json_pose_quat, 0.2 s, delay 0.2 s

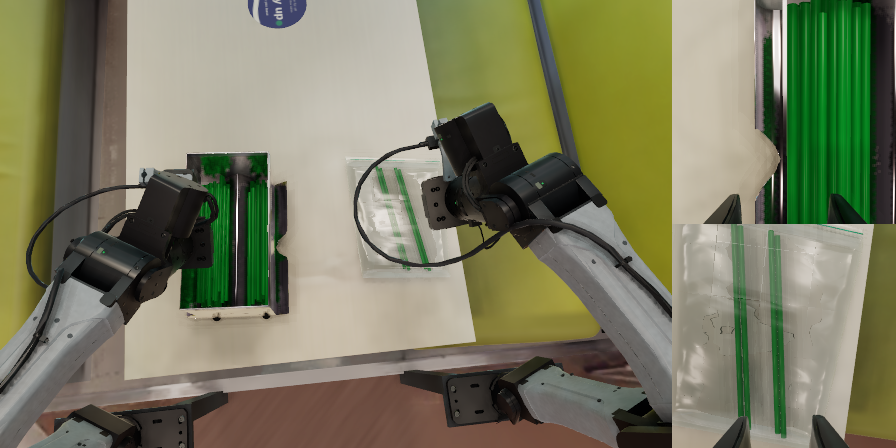R 295 -200 188, 33 4 -94, 14 -99 0, 24. L 288 178 133, 41 -2 -91, -5 -100 0, 34. Camera 91 11 832, 27 -8 -96, -10 -99 5
{"right": {"position": [0.295, -0.200, 0.188], "rotation": [0.010, -0.984, -0.068, -0.166], "gripper": 0.024}, "left": {"position": [0.288, 0.178, 0.133], "rotation": [0.005, 0.977, -0.024, 0.213], "gripper": 0.034}}

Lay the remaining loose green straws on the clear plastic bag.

{"left": {"position": [0.266, 0.180, 0.185], "rotation": [0.005, 0.975, -0.029, 0.221], "gripper": 0.035}}
